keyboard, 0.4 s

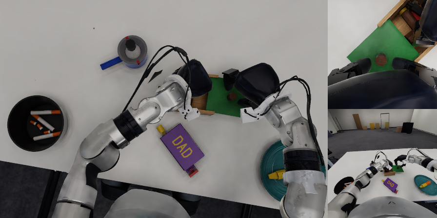R 179 661 105, -22 96 -14, -62 -3 79, 32, tips -20 60 120, -21 106 119, -53 46 56. L 60 707 117, -20 98 -8, 91 21 37, 20, tips 7 70 123, 12 105 121, 51 52 62. Camera 751, 0 99 10, 100 0 0

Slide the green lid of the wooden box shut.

R> z7 L> a10 r36 w1 k1 q10 l5 z8 thumb 0 -1 0
